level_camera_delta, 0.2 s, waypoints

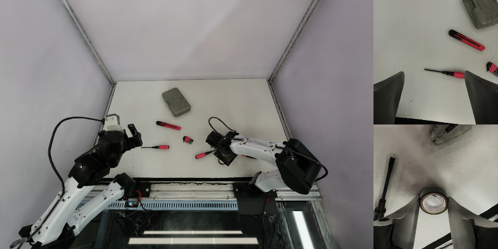R 173 832 273, 25 94 22, 72 -3 -69, 41. L -269 622 311, -7 47 88, 98 -14 15, 88. Camera 851, -2 86 51, 100 3 0

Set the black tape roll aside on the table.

R494501508502501501459 L500500500
